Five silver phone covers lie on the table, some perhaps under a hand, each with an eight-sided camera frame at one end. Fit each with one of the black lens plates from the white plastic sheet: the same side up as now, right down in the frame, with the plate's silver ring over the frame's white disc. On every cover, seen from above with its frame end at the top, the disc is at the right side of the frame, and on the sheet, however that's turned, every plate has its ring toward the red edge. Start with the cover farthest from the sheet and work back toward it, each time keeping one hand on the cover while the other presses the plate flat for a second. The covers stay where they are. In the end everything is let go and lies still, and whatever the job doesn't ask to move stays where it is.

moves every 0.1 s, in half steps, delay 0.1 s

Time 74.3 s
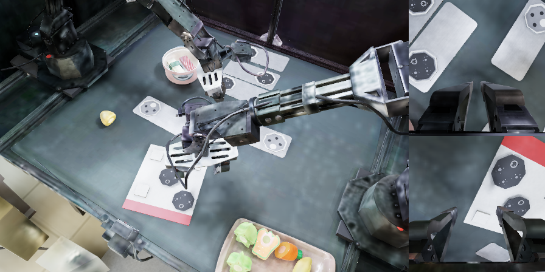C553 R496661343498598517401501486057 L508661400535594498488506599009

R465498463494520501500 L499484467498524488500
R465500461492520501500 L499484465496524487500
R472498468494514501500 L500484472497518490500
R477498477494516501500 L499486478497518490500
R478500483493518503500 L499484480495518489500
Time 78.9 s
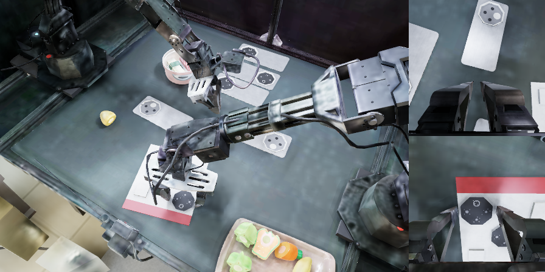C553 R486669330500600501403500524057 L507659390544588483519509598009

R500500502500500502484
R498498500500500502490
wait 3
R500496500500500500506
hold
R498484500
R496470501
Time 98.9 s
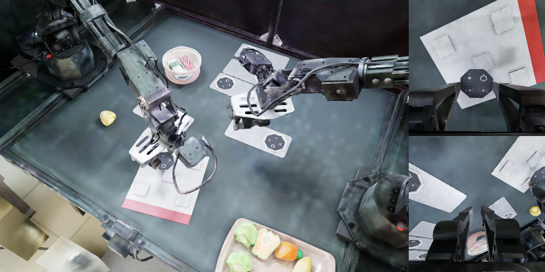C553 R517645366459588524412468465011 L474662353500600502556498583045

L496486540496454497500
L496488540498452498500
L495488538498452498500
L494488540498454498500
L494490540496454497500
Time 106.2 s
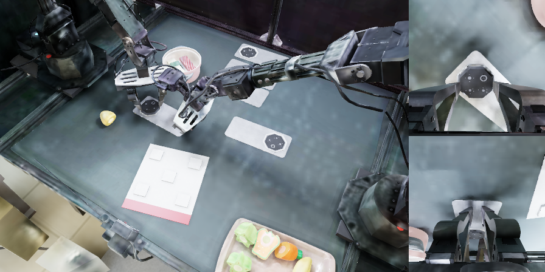C553 R482669386457587523451499413011 L459668400499600500403499477047

R504508499
R504508499
R504508499
R504508499
R504508499
R504508499 L502496498
R504508499 L500496500
R504508499
R504508499 L502496500
R504508499
R504508499
R504508499
R504508499
R504508499
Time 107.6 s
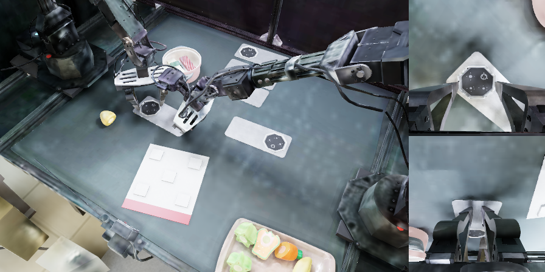C553 R482669386457587523451499413011 L459668400499600500403499477053

R504508499
R504508499
R504508499
R504508499
R504508499 L500500498500500500461
R504508499 L500500498500500500461
R504508499 L500500498500500500475
R504508499 L500500498500500500494
R504508499
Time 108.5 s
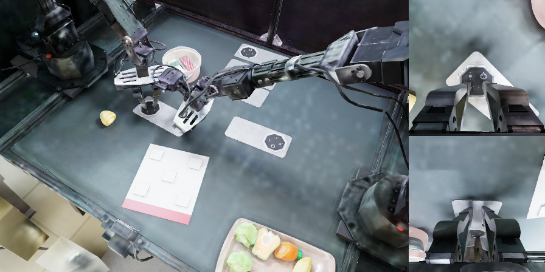C553 R482669386457587523451499413011 L459668400499600500403499477015

R504508499
R504508499
R504508499 L502504498
R504508499 L501508496
R504508499 L501512496
R504508499 L500516498
R504508499 L498514500
R504508499 L496510499
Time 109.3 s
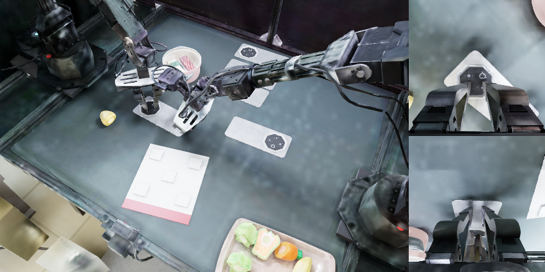C553 R482669386457587523451499413011 L460669400500600499403500477015

R504508499 L496510501
R504508499 L496510499
R504508499 L496510501
R504508499 L496510499
R504508499 L496510499
R504508499 L496510501
R504508499 L496510501
R504508499 L496510501
R504508499 L496510499
R504508499 L496510501
R504508499 L496510499
R504508499 L496510499
R504508499 L496510501
R504508499 L496510499
R504508499 L496510501
R504508499 L496510501
R504508499500502498540 L500496498
R504508499500502498540 L505480495
R500494500500500498534 L500462498
R494480499498498498515 L494448501
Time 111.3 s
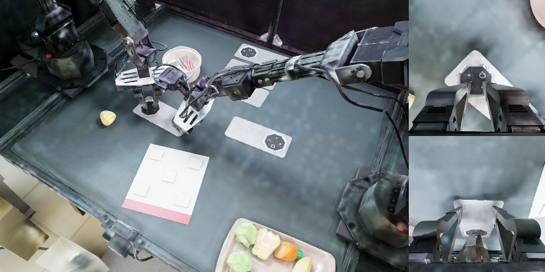C553 R482669387458587524450500413047 L460668400499600500403499477015

R503458492498498498505 L478444511
R512438490 L465448519
R529426480 L454460526
R546424474503500505500 L448472527
R548434473503500505500 L452480525
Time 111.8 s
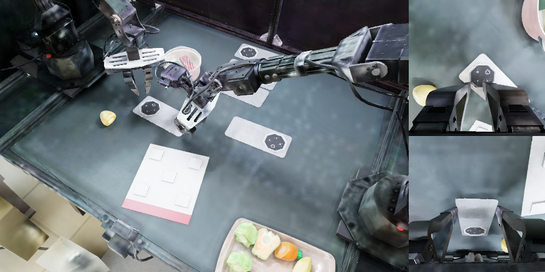C553 R487663383461589522451500413057 L454656402500600499403500477015

R555442471503500505500 L458486524
R561448466 L463488521
R564450465503500505500 L465488519
R548458475503500505500 L471492516
R548462475 L476496513
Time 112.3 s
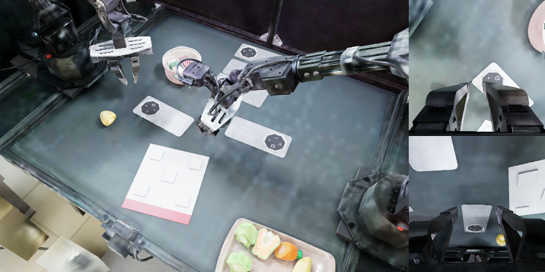C553 R500655376460589522451500413057 L447651407501600499403500477015

R557460470 L476498513
R564458465 L476498513
R546468476 L480500511
R546470476 L484504510
R548472475 L487504508
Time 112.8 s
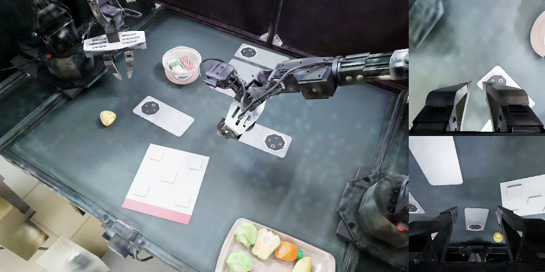C553 R512649369460589523451500413057 L444649408501600499403501477015

R548472475 L489506507
R535476481 L491506505
R531482484 L491508505
R526484486 L493508505
R522484489 L495508503
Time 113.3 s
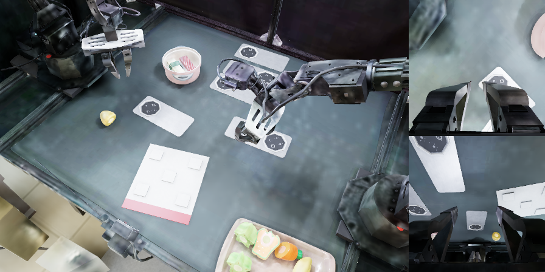C553 R520645364459588523451500413057 L443648409501600499403501477015

R518488490 L493508503
R515490492 L495506503
R511492493 L495506503
R511490493 L498504502
R511492493
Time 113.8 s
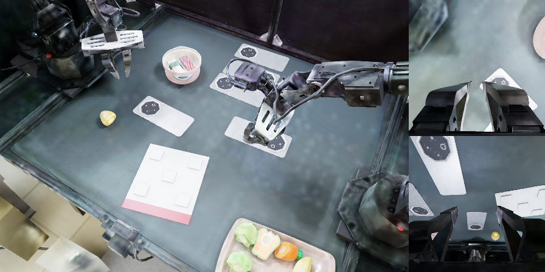C553 R525643362459588523451500413057 L442649409500600499403500477015

R511492495
R506494499
R502496498
hold
R500496502
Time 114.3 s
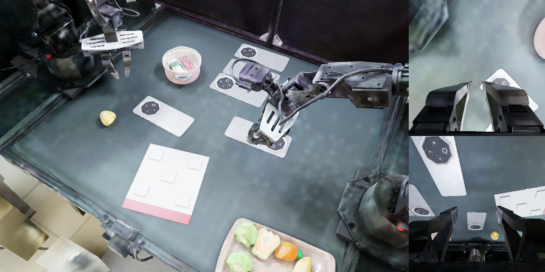C553 R527642361459588523451500413057 L442649409499600500403499477015

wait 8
R498498502
hold
hold
L500500500500500500540
L500500500500500500540
L500500500500500500529
L500500500500500500510
hold
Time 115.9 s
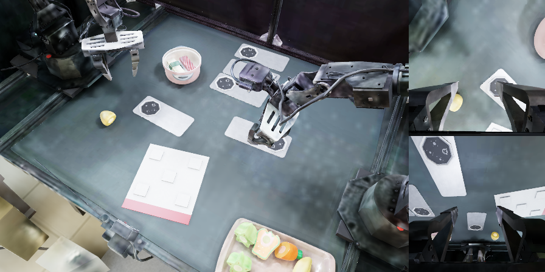C553 R527642361459588523451500413057 L442649409499600500403499477056

hold
hold
hold
hold
hold
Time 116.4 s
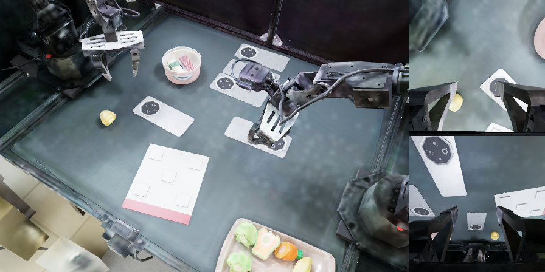C553 R527642361459588523451500413057 L442649409499600500403499477057

hold
hold
hold
hold
hold
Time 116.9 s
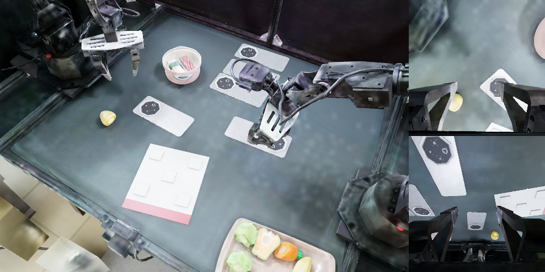C553 R527642361459588523451500413057 L442649409499600500403499477057

hold
hold
hold
hold
hold
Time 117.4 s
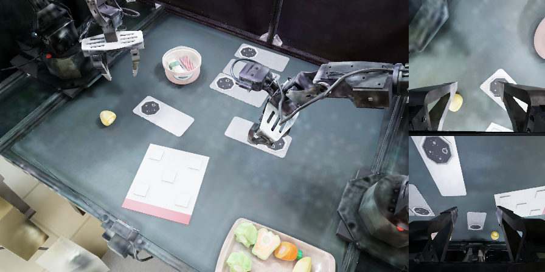C553 R527642361459588523451500413057 L442649409499600500403499477057

done
